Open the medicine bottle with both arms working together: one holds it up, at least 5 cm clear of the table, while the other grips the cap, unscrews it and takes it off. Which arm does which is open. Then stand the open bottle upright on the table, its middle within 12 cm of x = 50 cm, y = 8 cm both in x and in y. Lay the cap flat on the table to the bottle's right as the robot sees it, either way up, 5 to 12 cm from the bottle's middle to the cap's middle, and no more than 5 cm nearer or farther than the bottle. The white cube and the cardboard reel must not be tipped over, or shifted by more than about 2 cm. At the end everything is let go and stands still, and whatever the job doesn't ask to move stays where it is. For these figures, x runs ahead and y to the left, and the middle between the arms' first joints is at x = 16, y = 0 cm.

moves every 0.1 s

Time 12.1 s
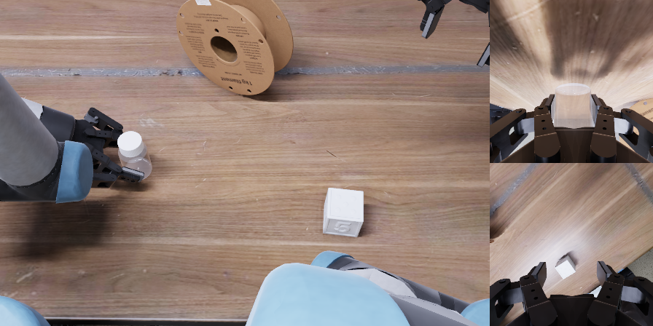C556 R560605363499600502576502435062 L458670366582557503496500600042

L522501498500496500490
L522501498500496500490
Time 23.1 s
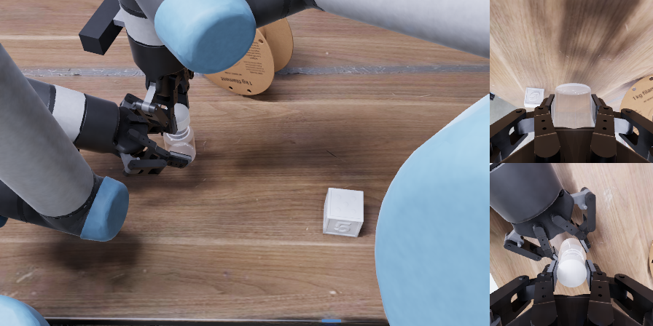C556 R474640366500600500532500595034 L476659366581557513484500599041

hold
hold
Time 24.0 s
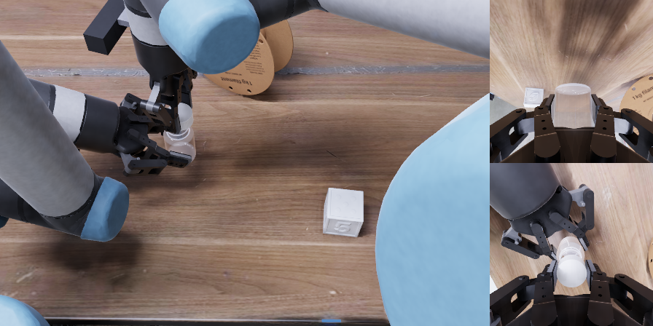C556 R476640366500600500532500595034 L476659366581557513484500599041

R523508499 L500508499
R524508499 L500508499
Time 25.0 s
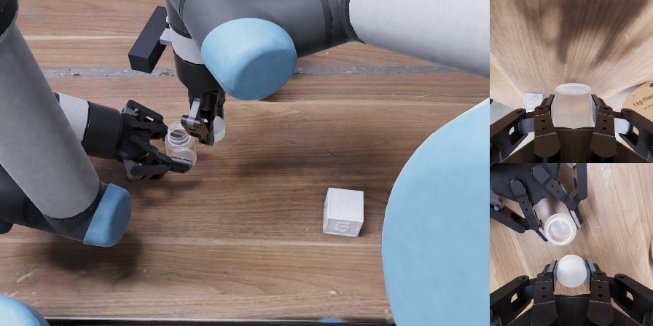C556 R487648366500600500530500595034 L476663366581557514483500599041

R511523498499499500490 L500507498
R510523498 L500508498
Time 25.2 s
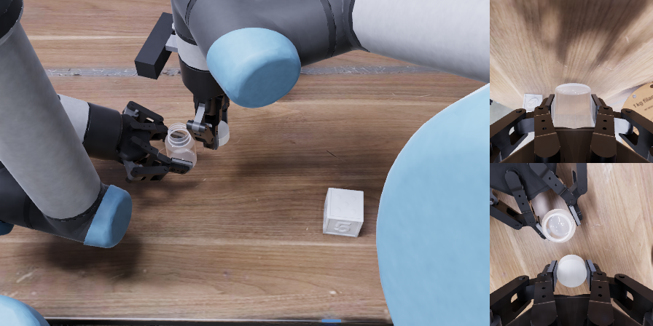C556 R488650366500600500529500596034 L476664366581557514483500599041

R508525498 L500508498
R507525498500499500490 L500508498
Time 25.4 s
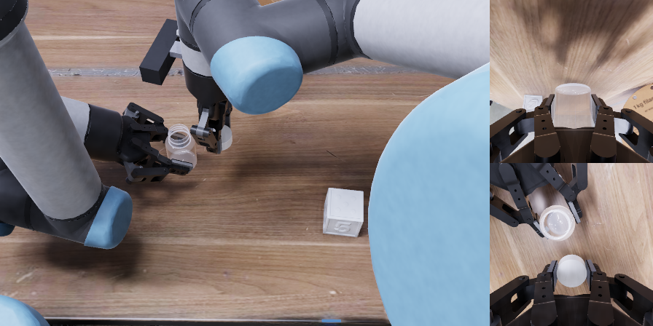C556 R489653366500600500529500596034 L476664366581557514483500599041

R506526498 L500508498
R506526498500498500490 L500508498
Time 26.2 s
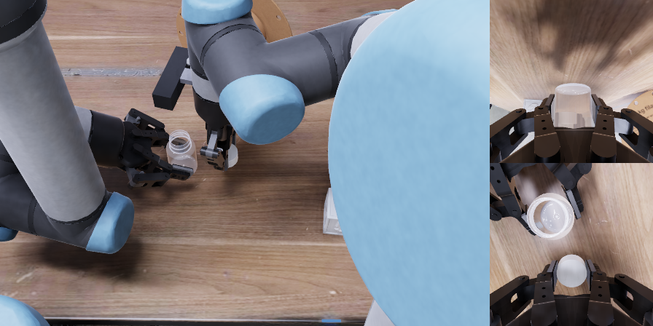C556 R491665366500600500527500596034 L476668366581557514483500599041

R503520498 L501506499
R503518498 L500506499
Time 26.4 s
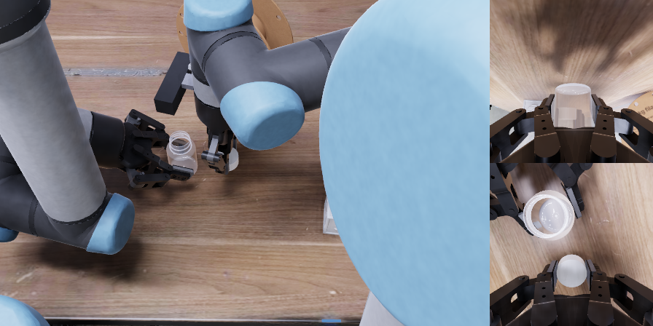C556 R491667366500600500527500596034 L476668366581557514483500599041

R503517498 L500505499
R503515498 L500505499
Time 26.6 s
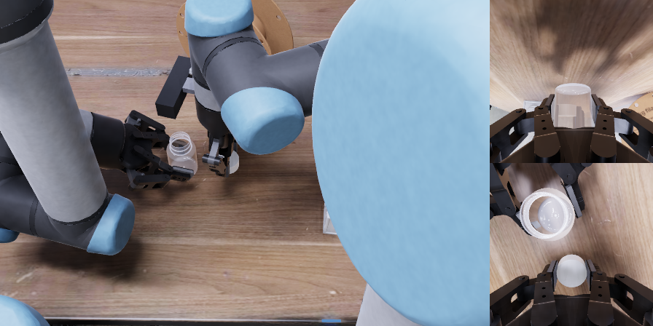C556 R491669366500600500527500596034 L476669366581557514483500599041

R503514498 L500504499
R503512498 L501504499
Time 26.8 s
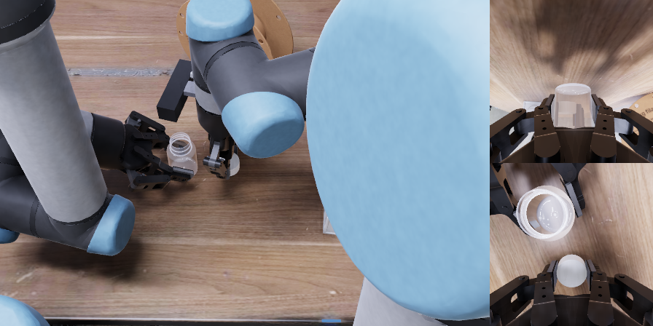C556 R492670366500600500527500596034 L476669366581557514483500599041

R502511498 L501505499
R502510498 L501506499
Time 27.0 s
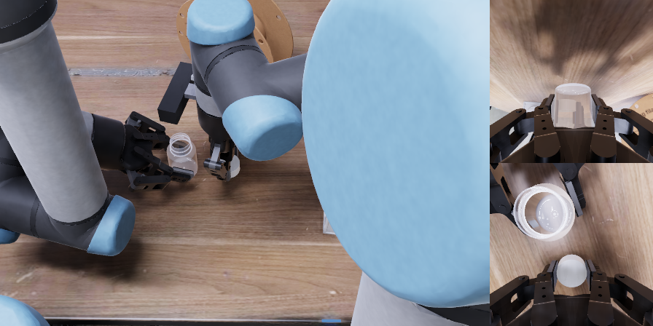C556 R492671366500600500527500596034 L476669366581557514483500599041

R502509498 L501507499
R502509499 L500508499
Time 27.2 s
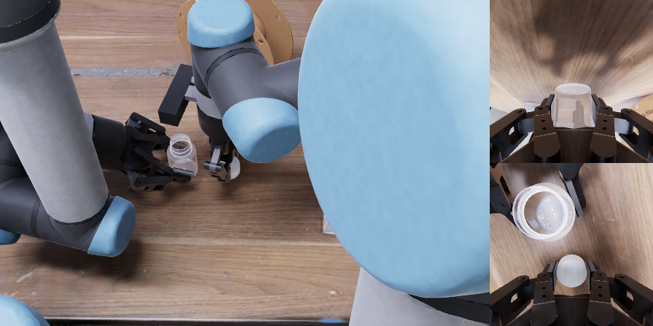C556 R492672366500600500527500596034 L476670366581557514483500599041

R502508499 L500508499
R502508499 L500507499
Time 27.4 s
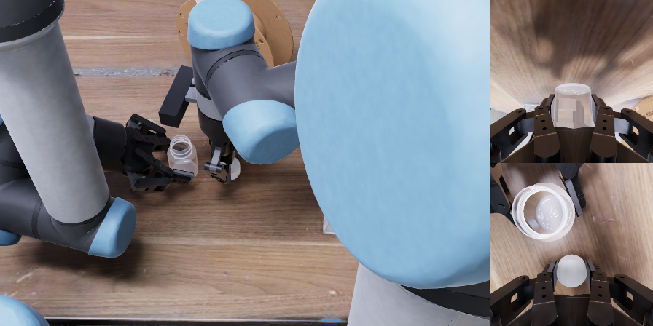C556 R492673366500600500527500596034 L476671366581557514483500599041

R501507498 L500507499
R501507498 L501506499
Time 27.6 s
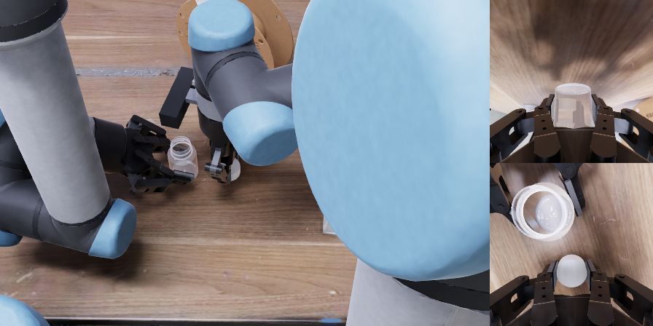C556 R492674366500600500527500596034 L476672366581557514483500599041

R501506498 L501506498
R501506498 L501506498
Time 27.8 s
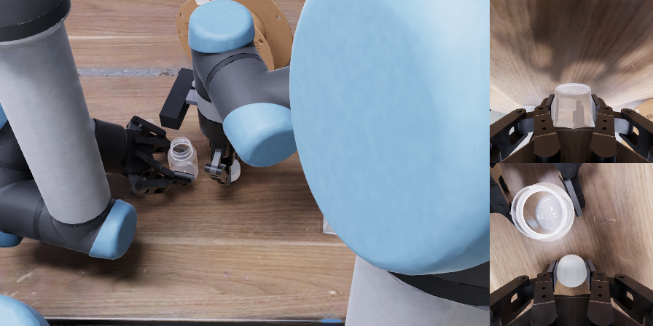C556 R492674367500600500527500596034 L476672366581557514483500599041

R501506498 L501506498
R501506498 L500506499
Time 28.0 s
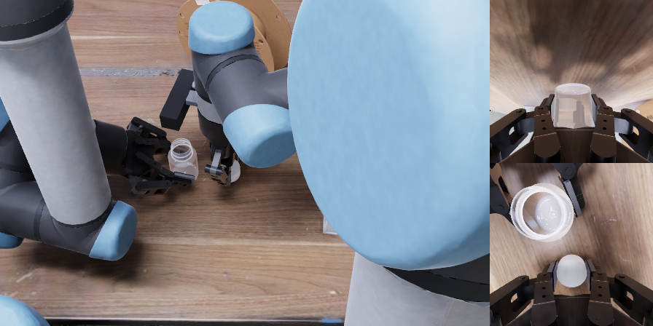C556 R492675367500600500527500596034 L476673366581557514483500599041

R501506498 L500505499
R501506498 L500505499
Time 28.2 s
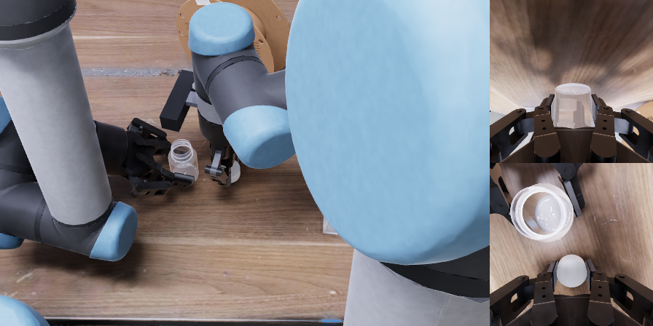C556 R492675367500600500527500596034 L476673366581557514483500599041

R501506498 L500505499
R501506498 L500505499
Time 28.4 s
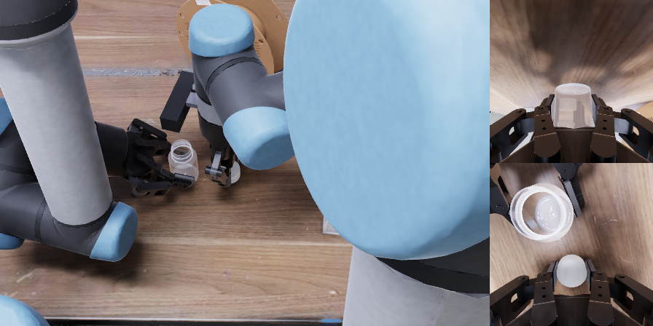C556 R492676367500600500527500596034 L476674366581557514483500599041

R502505498 L500505499
R502504497 L501504499
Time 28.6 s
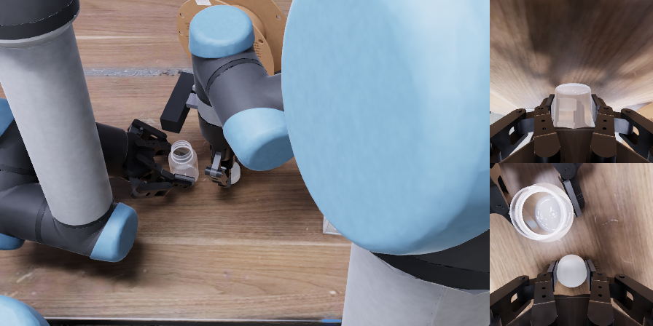C556 R492676367500600500527500596034 L476674366581557514483500599041

R502503497 L501503499
R501503498 L501502499
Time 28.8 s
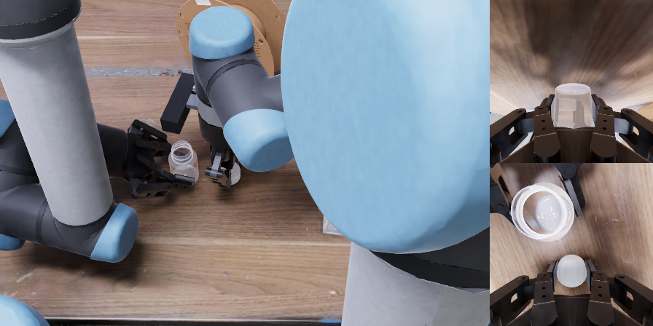C556 R492677366500600500527500596034 L476674366581557514483500599041

R501502498 L500502499
R501502498 L500502499
R501502498 L500502499
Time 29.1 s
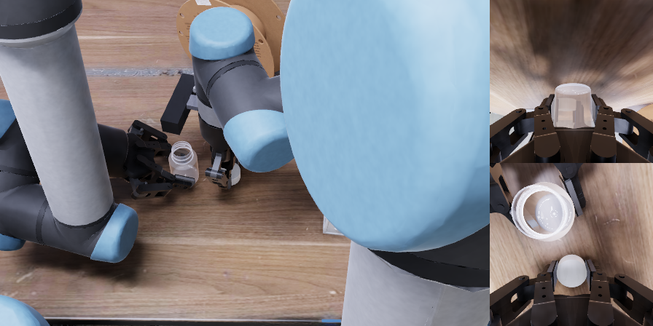C556 R492677366500600500527500596034 L476675366581557513483500599041

R501501498
hold
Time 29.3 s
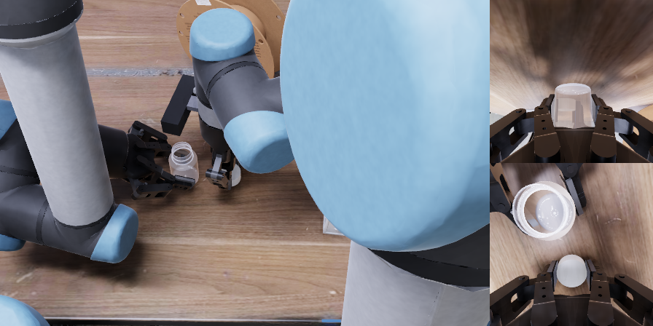C556 R492677366500600500527500596034 L476675366581557513484500599041

hold
hold
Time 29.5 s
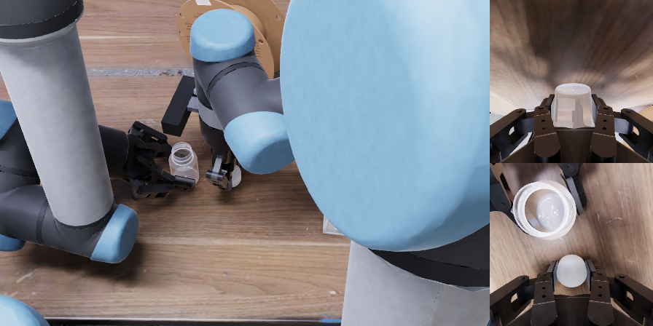C556 R492677366500600500527500596034 L476675366581557513484500599041

hold
hold
R500499501500499500524 L500499500500500500540
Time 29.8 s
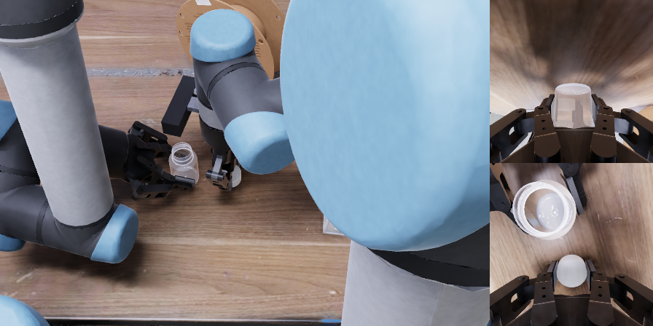C556 R492677366500600500527500596034 L476675366581557513484500599041

R500499501500499500524 L500499500500500500540
R500499501500499500524 L500499500500500500540
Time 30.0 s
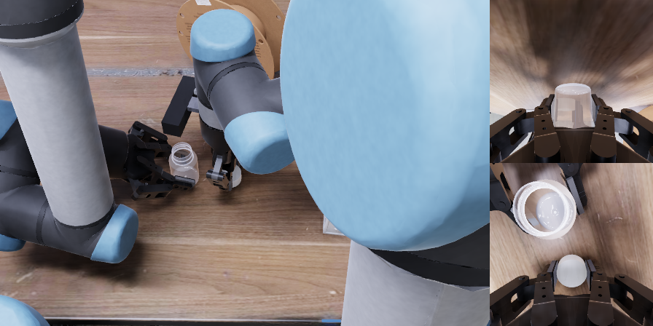C556 R492677366500600500527500596035 L476675366581557513484500599043

R500498501500500500524 L499499500500500500540
R499490501500500500521 L494494499500500500540
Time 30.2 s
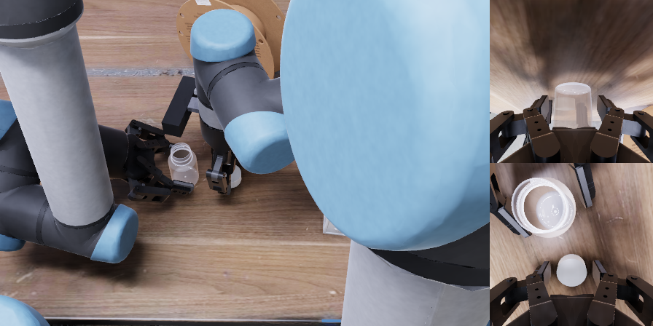C556 R492677366500600500527500596055 L476675366581557513484500599068

R499482501500500500506 L488489498500500500525
R499469501 L479481496500500500510
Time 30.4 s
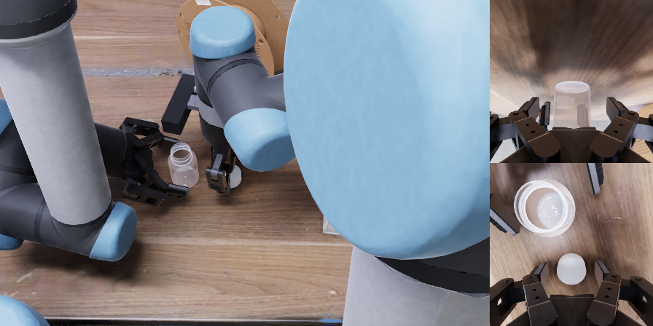C556 R492676366500600500527500596058 L475674366581557513484500599083

R499459501 L471475494
R499451501 L465470493
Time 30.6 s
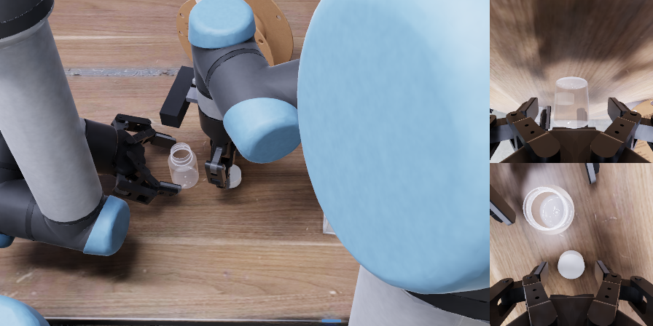C556 R492671366500600499527500596058 L472671366581557513484500599085

R500446501 L461467492
R500451500 L465471492
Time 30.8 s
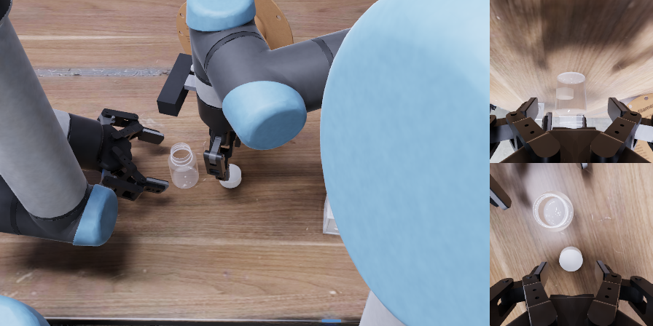C556 R492665366500600499527500596058 L467667365581557513484500599085

R500457500 L470475493
R500470500 L479483494
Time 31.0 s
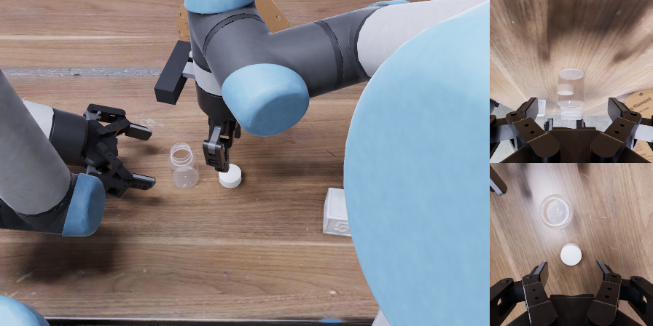C556 R492660366500600499527500596058 L463664364581557513484500599085

R499481500 L487489495
R499489501 L493494497
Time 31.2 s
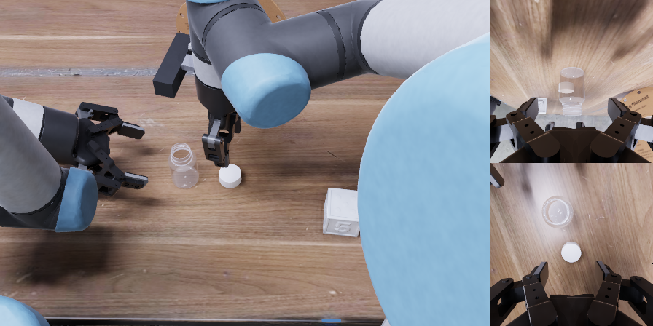C556 R492657366500600499527500596058 L461662364581557513484500599085

R499494501 L496497499
R499496501 L498499499
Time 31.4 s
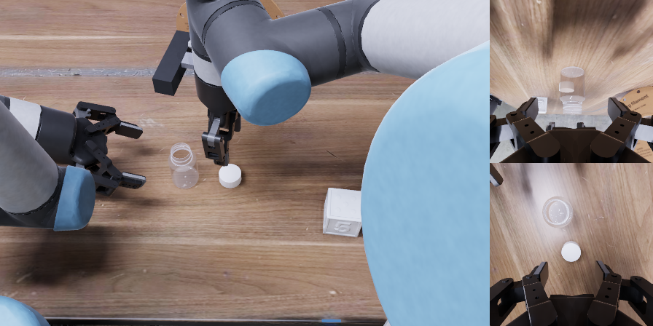C556 R492656366500600499527500596058 L461662363581557513484500599085

R499498500
hold
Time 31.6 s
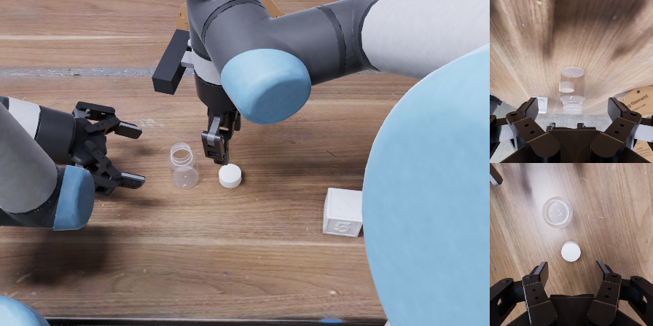C556 R492656366500600500527500596058 L460662363581557513484500599085

hold
hold
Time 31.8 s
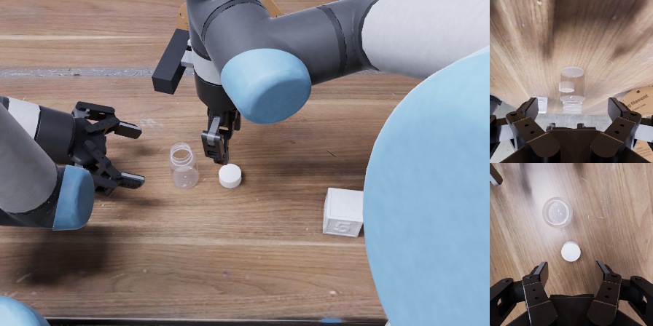C556 R492656366500600500527500596058 L460662363581557513484500599085

hold
hold
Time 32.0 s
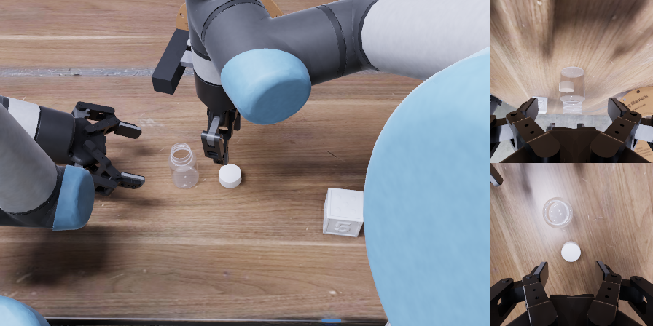C556 R492656366500600500527500596058 L460662363581557513484500599085

hold
hold
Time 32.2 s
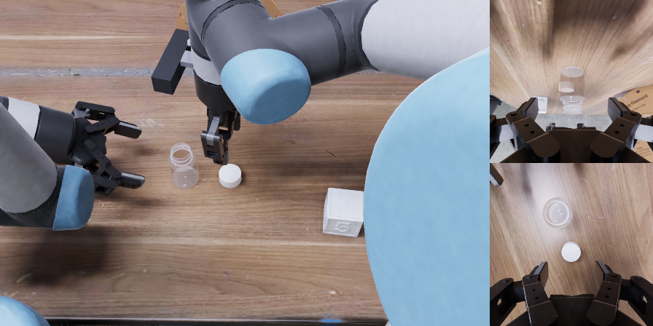C556 R492656366500600500527500596058 L460662363581557513484500599085

hold
hold
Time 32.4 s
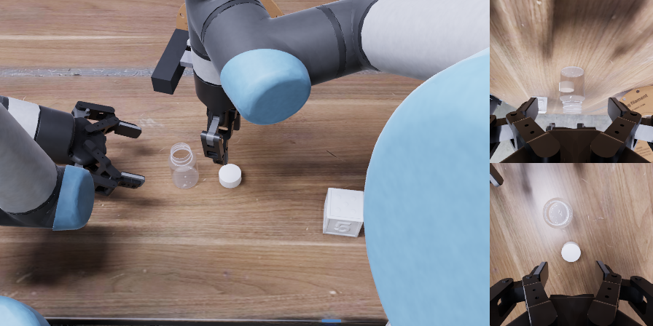C556 R492656366500600500527500596058 L460662363581557513484500599085

hold
hold
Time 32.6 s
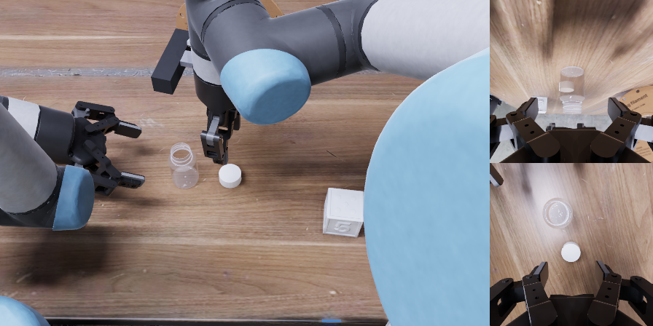C556 R492656366500600500527500596058 L460662363581557513484500599085

hold
hold
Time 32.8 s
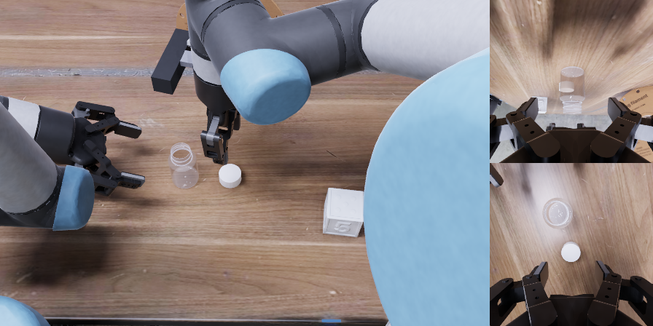C556 R492656366500600500527500596058 L460662363581557513484500599085

done
